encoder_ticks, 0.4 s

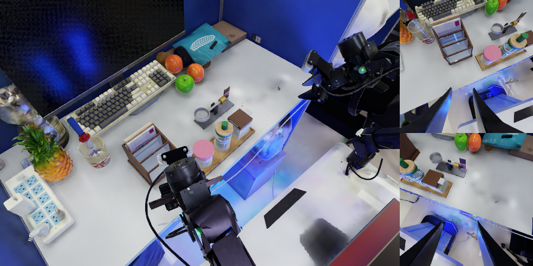R joints 2 51 50 -49 -16 -19, 255 -246 184, 58 28 -76, 44 -90 0, 56. L joints -11 46 51 -53 3 6, 236 254 186, 61 -17 -78, -28 -96 -1, 37. Camera 18 368 766, 44 -35 -83, -62 -78 0
2067,2626,2620,1486,1866,1827,56,1923,2577,2627,1441,2077,2114,37

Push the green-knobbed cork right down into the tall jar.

2067,2626,2620,1486,1866,1827,56,1992,2549,2616,1425,2119,2151,38
